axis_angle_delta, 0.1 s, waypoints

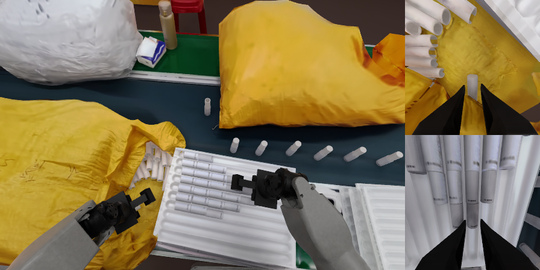R 454 -3 57, 10 18 -98, 98 -16 7, 28. L 398 398 27, 21 -5 -98, -85 -51 -16, 31. Camera 315 157 767, 43 2 -90, 1 -100 -1

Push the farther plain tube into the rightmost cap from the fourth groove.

right position: 0.0 0.0 -0.6; rotation: 0.28 -0.56 -0.78 0.4; gripper: 2.9
left position: 0.2 0.0 -0.6; rotation: -0.84 -0.54 -0.08 0.2; gripper: 3.2
